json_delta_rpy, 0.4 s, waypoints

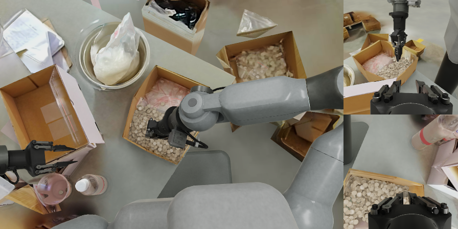R 277 96 154, -5 45 -89, 28 86 42, 13. L 216 300 281, 8 -79 -60, -99 -13 4, 34. Camera 120 30 1228, 20 -1 -98, -6 -100 0

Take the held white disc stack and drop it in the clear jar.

{"right": {"position": {"x": -6.5, "y": 52.4, "z": 71.6}, "rotation": {"roll": 18.3, "pitch": -6.6, "yaw": 9.7}, "grip": 0.00}, "left": {"position": {"x": 49.2, "y": -69.5, "z": 2.0}, "rotation": {"roll": -9.5, "pitch": -3.5, "yaw": -6.6}, "grip": 0.39}}
